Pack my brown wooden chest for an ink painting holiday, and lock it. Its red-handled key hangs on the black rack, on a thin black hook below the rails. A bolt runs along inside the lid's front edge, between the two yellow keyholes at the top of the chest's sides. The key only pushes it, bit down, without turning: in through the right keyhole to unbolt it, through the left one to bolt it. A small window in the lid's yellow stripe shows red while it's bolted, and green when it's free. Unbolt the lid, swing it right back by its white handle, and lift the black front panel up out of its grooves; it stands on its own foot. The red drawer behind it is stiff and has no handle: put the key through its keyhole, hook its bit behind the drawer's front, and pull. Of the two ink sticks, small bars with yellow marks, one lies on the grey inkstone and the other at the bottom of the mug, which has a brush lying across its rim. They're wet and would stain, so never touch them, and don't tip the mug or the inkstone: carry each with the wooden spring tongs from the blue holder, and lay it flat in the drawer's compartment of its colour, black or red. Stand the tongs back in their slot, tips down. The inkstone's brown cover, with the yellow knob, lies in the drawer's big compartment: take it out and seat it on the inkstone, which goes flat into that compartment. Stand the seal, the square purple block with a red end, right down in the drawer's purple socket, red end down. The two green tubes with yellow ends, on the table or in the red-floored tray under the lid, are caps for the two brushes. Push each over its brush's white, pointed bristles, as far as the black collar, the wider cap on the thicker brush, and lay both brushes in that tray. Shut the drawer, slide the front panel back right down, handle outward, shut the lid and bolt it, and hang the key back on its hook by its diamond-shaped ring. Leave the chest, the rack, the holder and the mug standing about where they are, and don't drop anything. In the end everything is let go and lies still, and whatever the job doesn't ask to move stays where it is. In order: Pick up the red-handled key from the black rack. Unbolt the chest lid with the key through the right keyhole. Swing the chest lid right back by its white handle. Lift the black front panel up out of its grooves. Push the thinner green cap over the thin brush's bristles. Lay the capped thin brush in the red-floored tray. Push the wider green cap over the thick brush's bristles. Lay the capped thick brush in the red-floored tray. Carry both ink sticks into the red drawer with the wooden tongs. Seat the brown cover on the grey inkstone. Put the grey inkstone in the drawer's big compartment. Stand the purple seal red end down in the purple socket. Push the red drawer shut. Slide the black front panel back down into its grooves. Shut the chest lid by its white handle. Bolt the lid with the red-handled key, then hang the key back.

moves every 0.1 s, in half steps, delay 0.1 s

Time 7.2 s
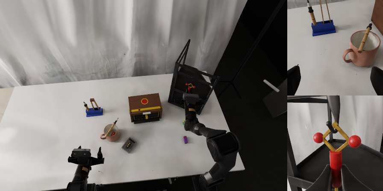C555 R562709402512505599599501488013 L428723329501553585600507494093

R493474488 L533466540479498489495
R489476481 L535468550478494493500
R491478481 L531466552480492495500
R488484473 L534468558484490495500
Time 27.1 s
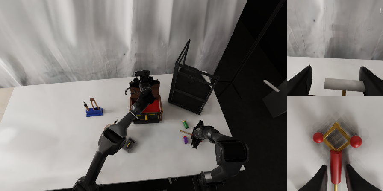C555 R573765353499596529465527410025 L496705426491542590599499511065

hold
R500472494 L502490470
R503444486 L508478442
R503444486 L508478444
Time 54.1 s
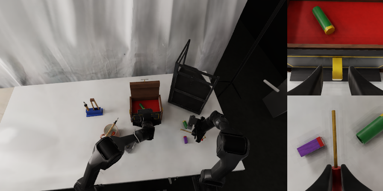C555 R568757354471596505539507592013 L500750380498572570600500504036

R505486508 L499506508
R505486508 L499506508
R506490506 L499506508
R504494504 L500504506
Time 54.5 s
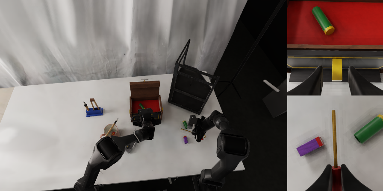C555 R569755355471596506539506592013 L500751380498572570600499504036

L500502504
hold
hold
L500502500498500502464
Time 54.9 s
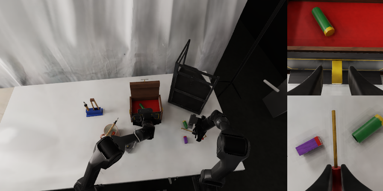C555 R569755355471596506539506592013 L500751381497572570600499504036

L500502500498500500464
L498502498498500500479
L498502498498500500489
L498502498498500500489
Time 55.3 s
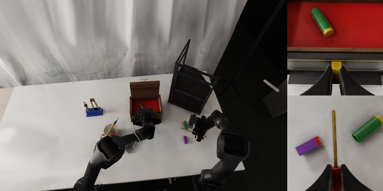C555 R569755355471596506539506592013 L500751381498572570600500504012

L498502498500500500489
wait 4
L498486498
L496470498
L496458498
L498446498
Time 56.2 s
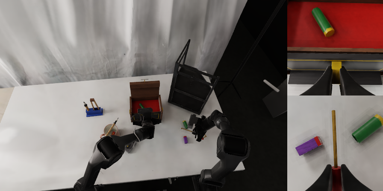C555 R569755355471596506539506592013 L500750381498573569600499504012

L498436500
L498428502
L498418504
L500410504506496498490
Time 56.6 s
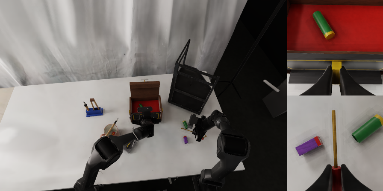C555 R569755355471596506539506592013 L499746380498574567600500503012

L500412504506496498490
L502424502
L502430502
L502430504
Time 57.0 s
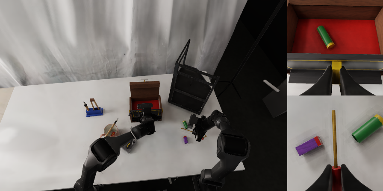C555 R569755355471596506539506592013 L499737380497574568600501504012

L502428504
L502428502
L502428502
L502428502
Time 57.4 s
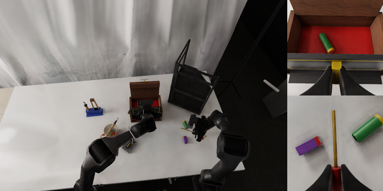C555 R569755355471596506539506592013 L500729380497574568600501504012

L502442502
L500456504
L500466504
L500472502
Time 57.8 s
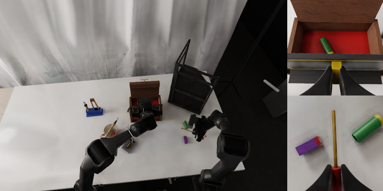C555 R569755355471596506539506592013 L500726380497573568600500505012

L502472502
L502472502
L502478502
L502486500
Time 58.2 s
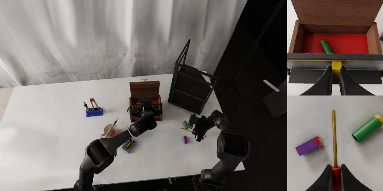C555 R569755355471596506539506592013 L500723381497573569600499505012

L502494500
hold
hold
hold
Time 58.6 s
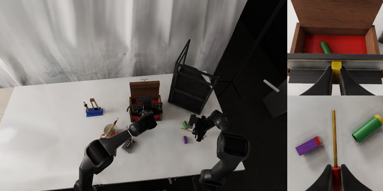C555 R569755355471596506539506592013 L500722381497572569600499505012

hold
R484500501494510496490 L477494484
R468500502489520491490 L452486469502498502490
R460500501489524489490 L427486479502496502490
R462500504491522489490 L418490499504494504490
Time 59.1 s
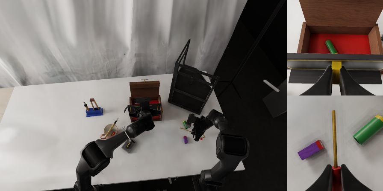C555 R566755355475597503546509588013 L494719377496572569600501505012

R468500506493520492490 L413496518504494502490
R480498507496514494490 L437500518
R480498507498514494490 L437502514502498502490
R474500506499516492490 L431500512504498504490
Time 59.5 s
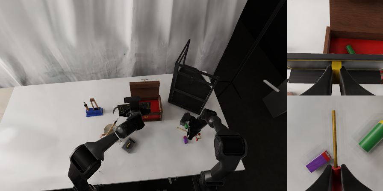C555 R562755355479598501555511582013 L481718380492571570599501510012

R469498508499518490490 L419502511
R476498506499514492490 L437502510
R477498509501514492490 L438504504502500504490
R473498508501516492490 L432504500502498504490
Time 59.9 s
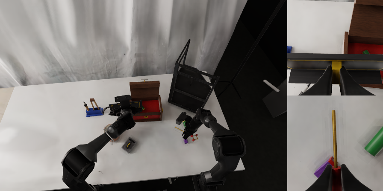C555 R558755354484599499563511577013 L469717381490570571599502512012

R470496506501518492490 L418504497502496504490
R476498506502514494490 L436506500
R476498506504514494490 L436506496502498504490
R471496508504516494490 L433508490502500504490
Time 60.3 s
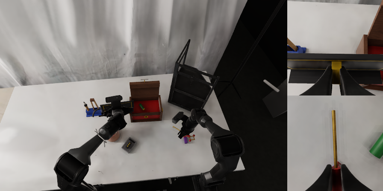C555 R554755354487599499570509571013 L457716380486569571599503516012

R467494508505520492490 L419510485502498504490
R473494508504514494490 L439508490
R473494508506514496490 L441510486502498504490
R470494506506516496490 L437512480502500504490
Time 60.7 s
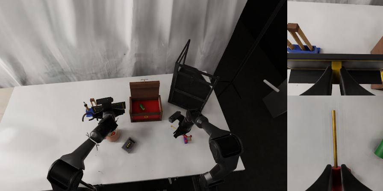C555 R549754354491600501577506564013 L446716378483568571598505519012

R463494508508520495490 L424514473502498504490
R469494508506514496490 L443512478
R469492508508514497490 L443514480502498504490
R466492506508514499490 L437518478502498504490
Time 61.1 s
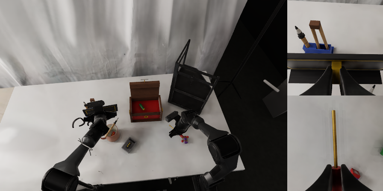C555 R545753355495600503583503556013 L434717374480567572597506521012

R462492506510520497490 L424522473502496506490
R468492506508514499490 L443520480
R468492506510514501490 L443522484502498504490
R464492506510516501490 L437524488502496504490
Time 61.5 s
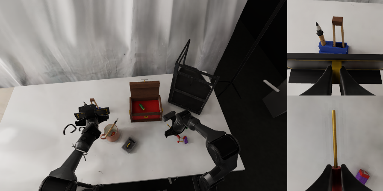C555 R540752354497600506588500548013 L423719371475565572596509525012

R458492505512518501490 L425530487502496504490
R466492506510514501490 L445524490
R464492506510514501490 L446528491500498502490
R458492505512516503490 L440532492500498502490
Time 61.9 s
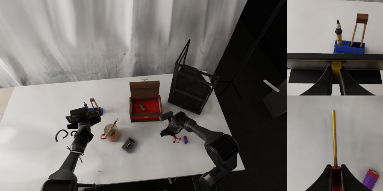C555 R536751354499600509592497540013 L412722369471564571595511529012

R452494505512518503490 L429540489498496500490
R462496506510514503490 L448538493
R460498505510514505490 L451546487494496496490
R454500503510514505490 L445554482492496493490
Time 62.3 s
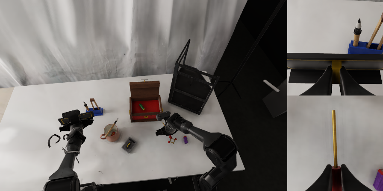C555 R530749354499599515595496530013 L400725368468563571594512531012

R446500503510518505490 L433560476493496492490
R454502503508512505490 L453552481493496492490
R449506507510514507490 L460552473493498490490
R441508506510514507490 L458558465493498488490
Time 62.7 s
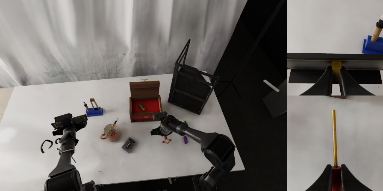C555 R523749354499598519598497521013 L390730364467565568593511535012

R431508510511518509490 L449566457493498486490
R445508506508512507490 L466556466493498488490
R439516510507510508490 L476554466495500486490
R429524513507510508490 L482556465495500484490
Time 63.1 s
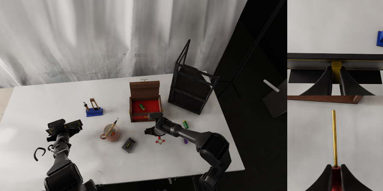C555 R514750355498597524599499511013 L382737358468568566592507537012

R421526515509512511490 L482560461495500482490
R431522512507508508490 L488554467495500484490
R447520519505506508490 L497550480497500488490
R458518523504504506490 L505548490499502490490
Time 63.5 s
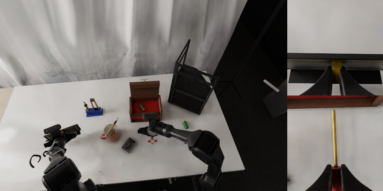C555 R504753357496596527600503504013 L378743353471571564592503538012

R468518524504502504490 L508546495499500492490
R478516525 L508540497501500492490
R486512523 L508534497500498494490
R492510524 L510530499500500494490
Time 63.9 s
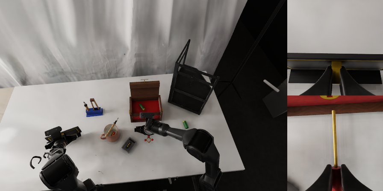C555 R501755360495596528600505502013 L378748353472572564593503537012

R494508524 L510530497500500494490
R495508518 L512526499501500492490
R493508510 L512526499501500492490
R494508504 L512528499502500494490
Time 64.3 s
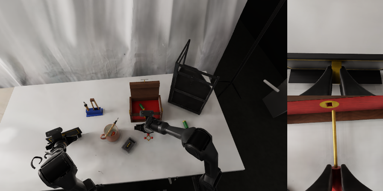C555 R501755363495596529600505502013 L378750353472572564593503538012

R494506504 L512526499502500494490
R494506504 L512522499502500494490
R494506504 L510516499500498494490
R494506502 L510514499501498492490
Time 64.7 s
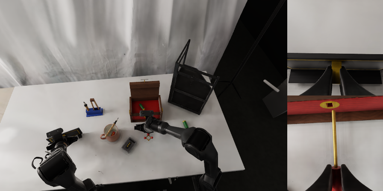C555 R501756363495596529600505503013 L378751353472571564593503538012

R496504502 L510514497501498492490
L510514497500500494490
L510512499
L506508500
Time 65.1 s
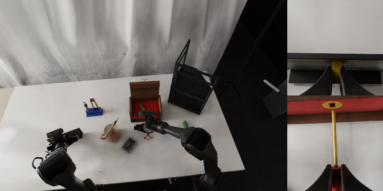C555 R501756363494595529600505503013 L379752353473572564593501537012

L502504498
L502504498
L502504498
L500504498
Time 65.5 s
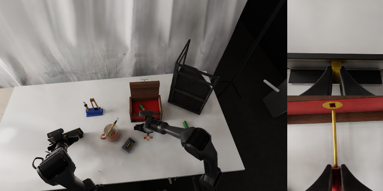C555 R500756363494595529600505503013 L379753353474572565593500537012

hold
hold
L502502498498500500524
L502502498498500500524
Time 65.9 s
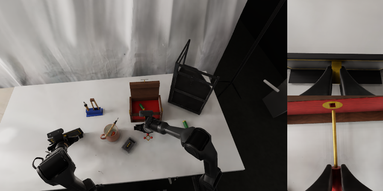C555 R500756363494595529600505503013 L379753353474572565593500537017

L500502498500500500518
hold
hold
L500496502
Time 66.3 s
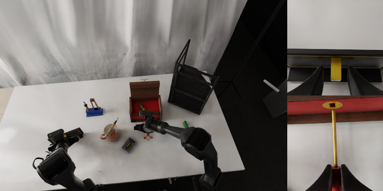C555 R500756363494595529600505503013 L379753352474572564593500538034

hold
R500500502498502500490 L503480486500498500500
R500500504 L508464468
L513456461
L515458459
